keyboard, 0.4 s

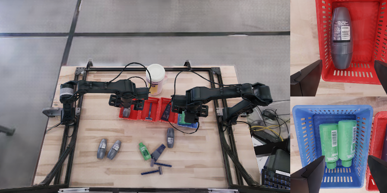R 223 944 323, 0 100 1, -99 0 17, 53. L -115 947 359, -9 100 1, 98 9 -15, 63. Camera 1050, -1 91 41, 100 1 0

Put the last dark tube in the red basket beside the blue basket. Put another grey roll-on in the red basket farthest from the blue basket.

R> d1 L> a4 f9 s84 e5 l2
